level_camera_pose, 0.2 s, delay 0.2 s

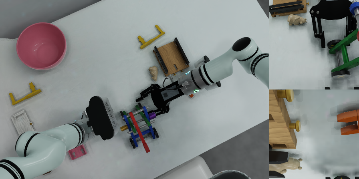R 28 929 173, -77 57 -29, 39 6 -92, 41. L -67 917 131, 37 88 30, 37 16 -92, 40. Camera 949, 0 97 23, 100 0 0
R507732293423557471539506408041 L483729283537588530537516408040

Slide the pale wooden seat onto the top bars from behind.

R513728296423557472536504407018 L483729283537588529536515408039
